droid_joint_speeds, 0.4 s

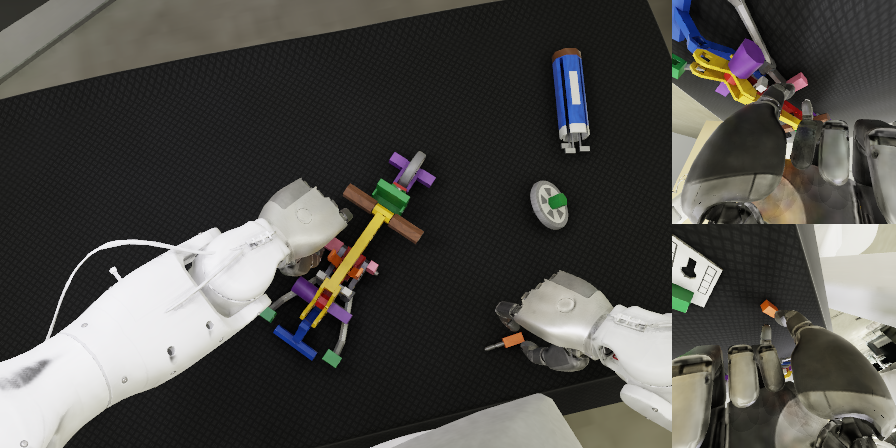R joints -26 -69 80 129 -132 18 -8, 255 -202 42, -8 11 -99, -97 -24 5, 16, tips -41 -84 194, -38 -107 194, -20 -77 100, 0 -78 94, 18 -84 82. L joints 93 -32 -35 89 -105 -11 -3, 450 26 58, 10 -13 -99, 71 -68 16, 22, tips -43 80 193, -41 111 193, -22 77 101, -3 78 96, 16 84 85. Camera 239 62 940, 25 -6 -97, -24 -97 0

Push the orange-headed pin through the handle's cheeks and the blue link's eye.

[0.08, 0.08, -0.13, -0.07, -0.10, 0.00, -0.01, 0.70, -0.006, 0.012, 0.005, -0.005, -0.015, 0.006, 0.000, 0.000, 0.000, 0.000, 0.000, 0.000, 0.000, 0.000, 0.000, 0.00, 0.00, 0.00, 0.00, 0.00, 0.00, 0.00, 0.75, 0.000, 0.000, 0.000, 0.000, 0.000, 0.000, 0.000, 0.000, 0.000, 0.000, 0.000, 0.000, 0.000, 0.000, 0.000]
